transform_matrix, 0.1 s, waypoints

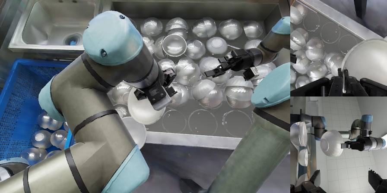R 562 -251 354, -41 88 24, 10 -22 97, 87. L 431 -59 426, 12 -27 -96, -53 80 -29, 4. Camera 246 -47 901, 32 7 -94, 7 -100 -5
right matrix: -0.908 0.105 -0.407 0.562 -0.420 -0.217 0.881 -0.251 0.004 0.970 0.241 0.354; gripper: 0.087
left matrix: -0.842 -0.525 0.125 0.431 -0.538 0.799 -0.267 -0.059 0.041 -0.292 -0.955 0.426; gripper: 0.004

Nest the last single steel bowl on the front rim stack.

right matrix: -0.908 0.103 -0.407 0.565 -0.419 -0.212 0.883 -0.256 0.005 0.972 0.236 0.354; gripper: 0.088
left matrix: -0.796 -0.595 -0.105 0.387 -0.605 0.786 0.127 -0.029 0.007 0.165 -0.986 0.384; gripper: 0.000
